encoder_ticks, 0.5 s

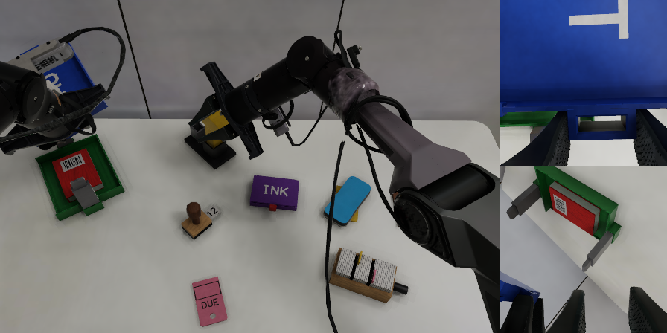R joints 28 141 -135 45 64 57, 455 92 179, 5 77 -64, -65 -46 -61, 24. L joints -5 97 -75 16 42 -49, 443 301 199, 51 10 -85, 50 -84 20, 36. Camera -2 20 688, 59 -1 -80, -2 -100 0
2371,3647,516,2559,2779,2692,24,1986,3156,1190,2227,2528,1491,36

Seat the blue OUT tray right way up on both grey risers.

2371,3647,516,2559,2778,2692,25,1982,3188,1227,2248,2600,1509,0
